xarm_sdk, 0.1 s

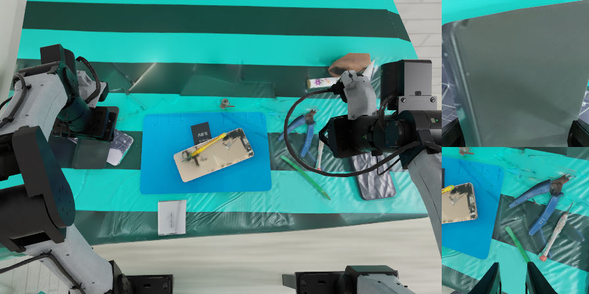R 283 -177 170, 33 33 -89, 25 -93 -26, 20. L 346 310 23, -1 1 -100, -14 -99 0, 75. Camera 53 27 814, 31 -1 -95, -2 -100 0
right.set_servo_cartesian([283.2, -177.2, 169.7, -163.9, -22.8, 8.8])
right.set_gripper_position(175)
left.set_servo_cartesian([345.9, 309.8, 22.9, -179.8, 0.8, -8.2])
left.set_gripper_position(652)

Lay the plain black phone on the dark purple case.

right.set_servo_cartesian([284.7, -170.5, 167.9, -164.0, -21.9, 6.5])
right.set_gripper_position(250)
left.set_servo_cartesian([346.6, 309.9, 26.7, -179.7, 0.3, -8.2])
left.set_gripper_position(760)
